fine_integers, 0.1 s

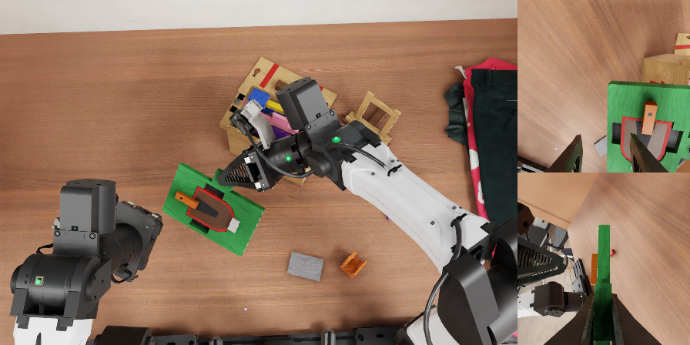R 277 77 215, -11 88 -47, 57 -33 -75, 12. L 197 199 207, 44 -22 -87, 75 -44 50, 36. Camera 24 31 896, 36 -1 -93, -4 -100 0
27701,7696,21519,-19528,-6824,-2646,1182,19733,19869,20652,23204,13414,3916,3588

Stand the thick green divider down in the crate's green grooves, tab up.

30187,6224,23865,-20084,-8225,-4604,0,19720,19859,20688,23203,13410,3908,3643
